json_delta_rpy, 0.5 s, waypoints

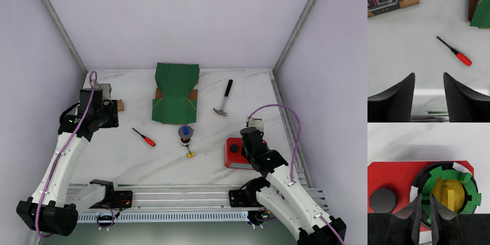R 196 -297 118, 72 -20 -67, -14 -98 14, 13. L 267 277 238, 70 0 -71, 0 -100 0, 43. Camera -184 -6 960, 51 -1 -86, -1 -100 0

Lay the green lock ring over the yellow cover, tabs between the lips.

{"right": {"position": {"x": -11.0, "y": 5.9, "z": -14.0}, "rotation": {"roll": 8.3, "pitch": 4.1, "yaw": 1.3}, "grip": 0.00}, "left": {"position": {"x": 0.0, "y": -0.1, "z": 0.1}}}
